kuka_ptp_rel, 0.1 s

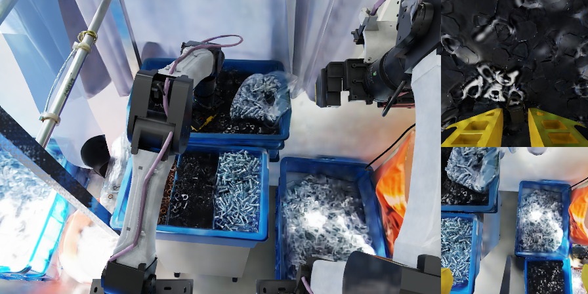R joints -13 76 98 -83 -5 -12, 272 -219 324, 48 -2 -88, 0 -100 2, 94. L joints -15 145 121 -69 -5 -62, 462 65 2, -2 9 -100, 73 -68 -7, 20. Camera -87 9 710, 55 0 -83, 0 -100 0

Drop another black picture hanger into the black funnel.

L: PTP_REL {A1 0.01, A2 -0.05, A3 -0.09, A4 0.02, A5 -0.03, A6 0.03}
L: GRIP(11.2)
